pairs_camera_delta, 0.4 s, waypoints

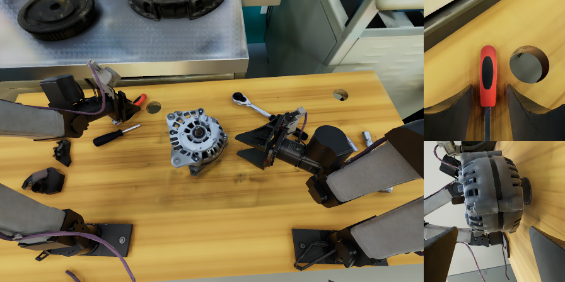R 80 10 496, -84 -39 39, 17 49 85, 86. L -268 -124 633, 55 -47 68, 80 53 -28, 41. Camera 541, -3 -41 -91

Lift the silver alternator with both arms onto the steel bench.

R: position x=+0 y=+0 z=+0 grip=+1 | L: position x=+0 y=-17 z=-69 rotation rx=-2.1 ry=+4.4 rz=-2.6 grip=+1
